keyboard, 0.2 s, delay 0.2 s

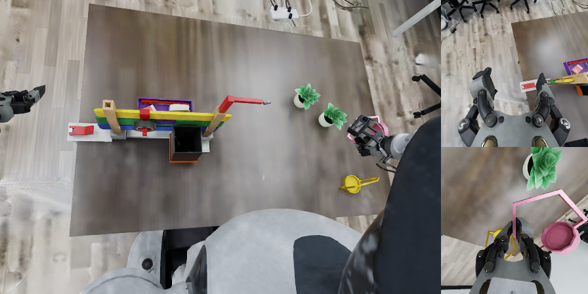R 708 736 242, 0 95 30, 68 -22 70, 6. L -299 606 276, 11 56 82, 99 0 -13, 86. Camera 875, 25 94 25, 97 -26 0

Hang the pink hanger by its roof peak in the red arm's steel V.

R> a14 r15 s1 e7 j5 x6 L> x1
